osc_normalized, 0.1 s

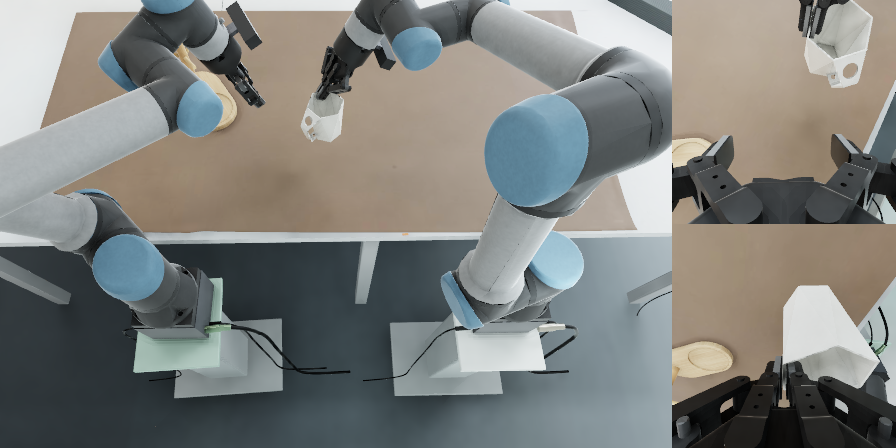R 401 31 241, -15 51 -85, -97 -23 4, 3. L 368 181 293, 16 -29 -94, -90 -44 -2, 85. Camera -298 10 1035, 42 0 -91, -2 -100 0

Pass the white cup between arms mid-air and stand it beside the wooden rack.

[0.000, 0.000, 0.000, 0.000, 0.000, 0.000, 0.99, -0.069, -0.153, -0.005, -0.061, -0.026, -0.069, -1.00]
